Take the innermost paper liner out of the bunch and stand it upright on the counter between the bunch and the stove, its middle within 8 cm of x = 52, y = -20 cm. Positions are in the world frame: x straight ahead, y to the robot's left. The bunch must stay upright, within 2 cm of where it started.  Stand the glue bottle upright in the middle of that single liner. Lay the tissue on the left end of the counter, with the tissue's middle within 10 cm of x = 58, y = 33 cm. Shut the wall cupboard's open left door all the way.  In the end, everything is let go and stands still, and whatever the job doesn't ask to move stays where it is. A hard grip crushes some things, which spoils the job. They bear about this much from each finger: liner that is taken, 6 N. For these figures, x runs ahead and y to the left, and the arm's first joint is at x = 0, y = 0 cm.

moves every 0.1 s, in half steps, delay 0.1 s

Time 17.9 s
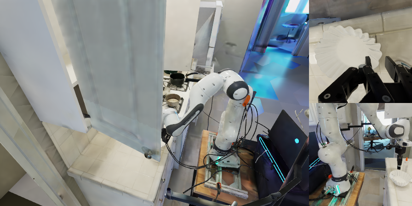C537 R511743444506598518453519414032e607614442

R494528515498506502500
R494514519
R496506523
R498502522
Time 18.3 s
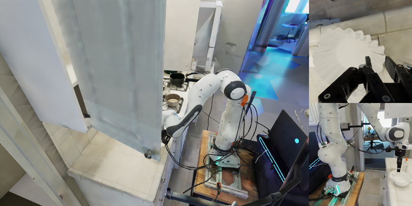C537 R511747446506598518451519415032e605615443

R503500524
R505498526
R502498520
R500498514
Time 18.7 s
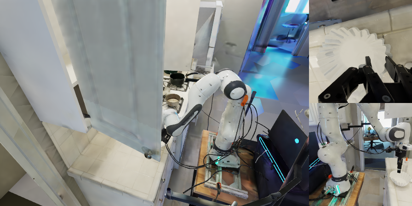C537 R512747449507598518449519416032e606615443

R497500508
R496500504496494502500
R494502505496494502500
R496502502
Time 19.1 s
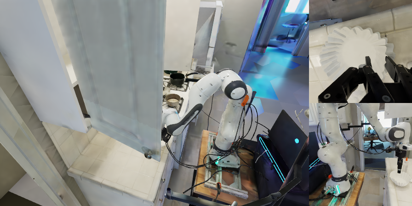C537 R513746450506598518450519416032e606614443

hold
R500500496
R499500494
R499500492
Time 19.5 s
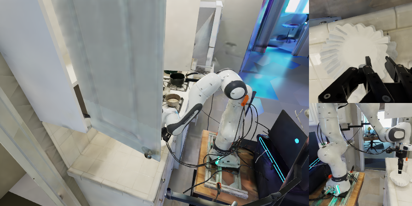C537 R512747451505598518451518415032e606614443

R501500492
R501500494
hold
hold
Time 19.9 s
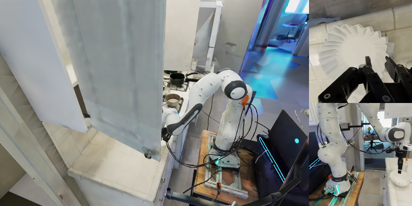C537 R512747450505598517451517415032e606614443

hold
hold
R498506498510500497494
R498514496517500494494
R498518498525500493490
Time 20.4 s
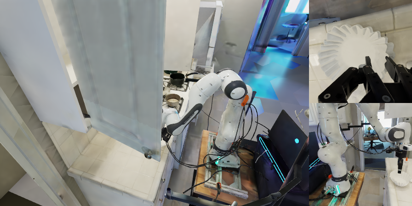C537 R512747450505598517451518414029e606614443

R498524498532500495495
R494526501534500494493
R490528503534500496500
R487526505534500496494
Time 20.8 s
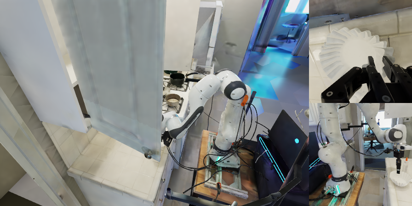C537 R514749449506595529454529416020e604615443

R483524506532500497500
R481518506524500497500
R478512504516502498500
R481508506512504501500
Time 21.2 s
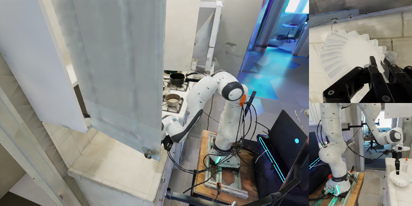C537 R514752449507591540456539419016e601616442

R481504508510504501500
R483504508510502501500
R483504506508502501500
R484504504506502499500
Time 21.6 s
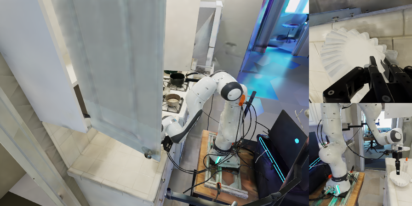C537 R514752450507590542455541420016e599617442

R490506501
R494504501
R498502502
hold
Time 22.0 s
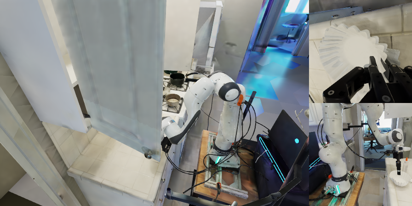C537 R512752450508589544455543422016e597618443

R502498504
R502496504
R502496502
hold
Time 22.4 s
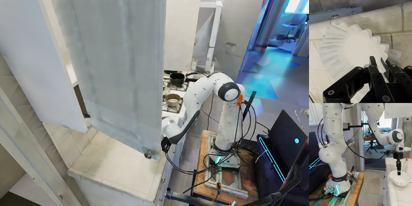C537 R512753450508589544454543422016e596618443

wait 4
R502498500500500500491
R502498500500500500491
R502498500500500500493
hold
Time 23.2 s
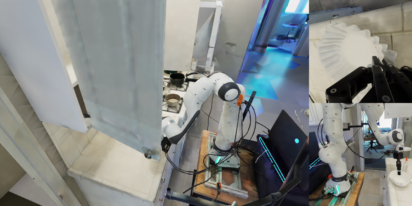C537 R512752450508589544454543422006e596618443

hold
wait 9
R497490494508500495500
R495480487515500492500
R486470481523500487500
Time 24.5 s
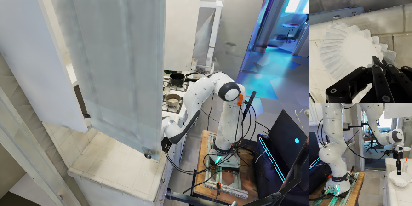C537 R513752450509589545455544423006e597618443

R477464474527500487500
R471450477523500489500
R470442481519502492500
R473426491517502494500
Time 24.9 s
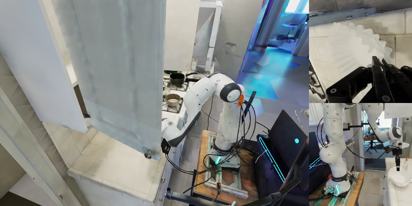C537 R513744448514582555460556428006e596618440

R475412495515502492500
R479418496512502495500
R483426494510500495500
R487454493
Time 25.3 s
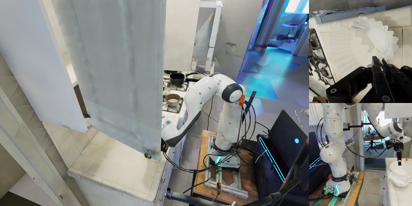C537 R511732448517576562460563433006e597618439

R491478493
R491494493
R491502495
R491502493
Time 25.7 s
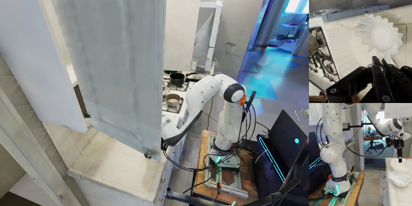C537 R511727448518575564461565435006e598617438

R491504493
R491504493
R491506495
R493506495
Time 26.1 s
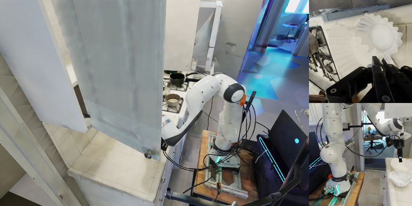C537 R511726447517575564461565434006e598617438

R496508496
R498506498
R500504500
hold
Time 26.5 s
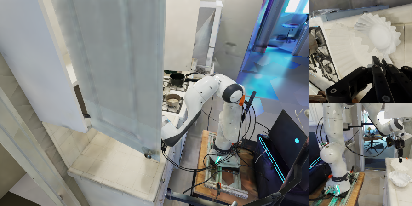C537 R510727447518575563462565434006e597618438

hold
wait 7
R504500534
R505500568
R508502610
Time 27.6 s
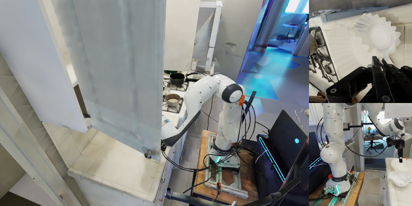C537 R510727448519575563462565434006e596618439

R509506638
R509508654500496504500
R511508660501494506500
R511508656501492506500
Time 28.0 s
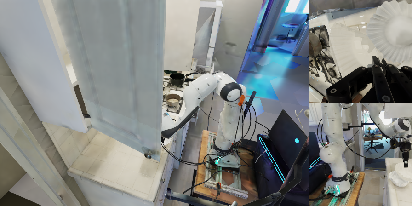C537 R511728467522576562461565435006e598617442

R513508654503492506500
R512510650502490504500
R510514648502490504500
R508532630500492504500
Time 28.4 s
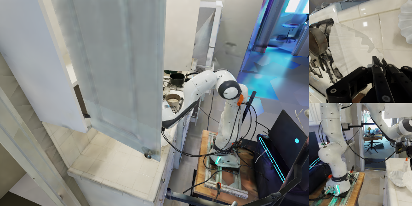C537 R513729490522576561460564435006e600616446

R506550612498492504500
R503574588496494504500
R498596571494494505500
R494600555492494505500
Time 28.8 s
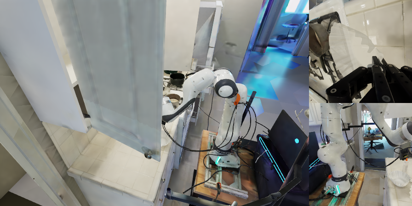C537 R515734507521577560459563434006e599617451

R493596543492494505500
R491582527491496507500
R490568515487496509500
R487558507487496511500
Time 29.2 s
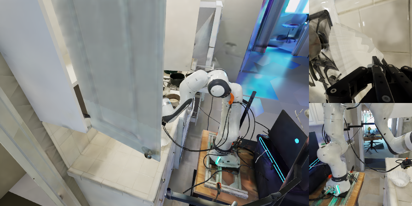C537 R515746513520580556459559430006e594620455

R488554505485496512500
R494542501489498509500
R498534496490498505500
R499524494492498505500
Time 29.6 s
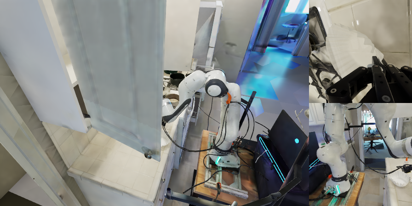C537 R514751515517583553457554428006e592621457

R497520490494496505500
R497516492494496503500
R499516492494496503500
R501516494
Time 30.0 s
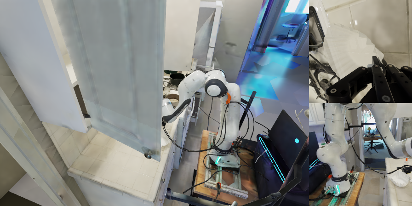C537 R514752515516584552457553427006e592621458

R502512496
R500506496
R498502496
R498498496
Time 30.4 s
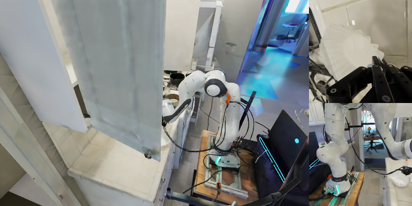C537 R514754514515585550457551426006e592622458

hold
hold
hold
hold
